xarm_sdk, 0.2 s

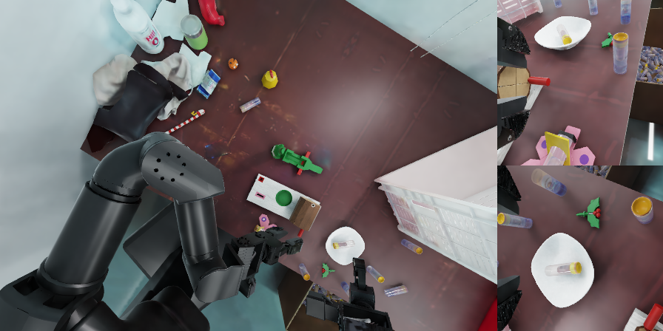R 424 -271 133, 28 -23 -93, 64 77 0, 72. L 340 -71 87, 46 -47 -75, -39 65 -65, 35. Camera 406 224 778, -4 -4 -100, 77 -63 0
right.set_servo_cartesian([424.1, -271.5, 133.4, 179.9, 21.2, 140.2])
right.set_gripper_position(740)
left.set_servo_cartesian([339.8, -70.6, 87.2, -139.4, 6.8, -143.2])
left.set_gripper_position(360)

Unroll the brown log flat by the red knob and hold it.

right.set_servo_cartesian([424.3, -271.9, 133.3, 179.9, 21.3, 140.1])
right.set_gripper_position(734)
left.set_servo_cartesian([349.2, -79.7, 75.1, -141.2, 9.5, -146.7])
left.set_gripper_position(351)
